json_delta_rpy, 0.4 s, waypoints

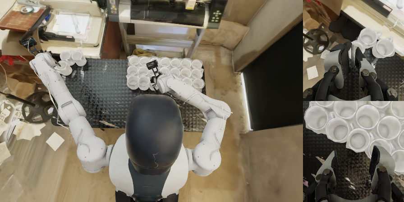R 510 -16 250, 55 28 -79, 46 -89 1, 57. L 610 715 323, 64 49 -60, 61 -80 0, 5. Camera 30 0 1220, 30 0 -95, 4 -100 1

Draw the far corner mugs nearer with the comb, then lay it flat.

{"right": {"position": {"x": 0.2, "y": -0.2, "z": 0.1}, "grip": 0.33}, "left": {"position": {"x": 4.7, "y": 1.1, "z": -49.0}, "rotation": {"roll": 0.1, "pitch": 0.1, "yaw": -0.1}, "grip": 0.00}}
